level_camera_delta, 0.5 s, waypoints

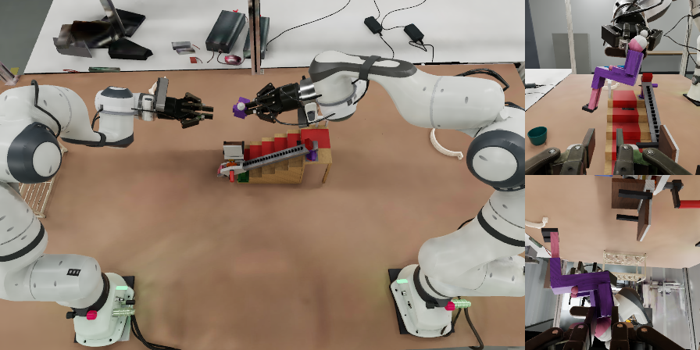R -50 862 658, -93 37 -1, 4 8 -100, 20. L -189 943 704, 98 19 -1, 0 -2 -100, 26. Camera 1206, -1 90 44, 100 1 0

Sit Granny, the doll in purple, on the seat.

R448490501486506510480 L500500500500500500501
